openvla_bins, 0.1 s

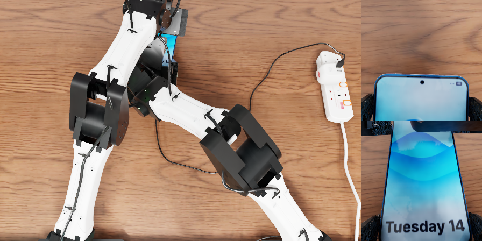R -62 -158 931, 16 -57 80, 98 16 -8, 76. L -42 -271 960, 11 -20 97, 98 16 -7, 76. Camera 889, 0 -34 -94

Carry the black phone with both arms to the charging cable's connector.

131 127 130 129 129 131 190 132 128 129 129 129 131 193
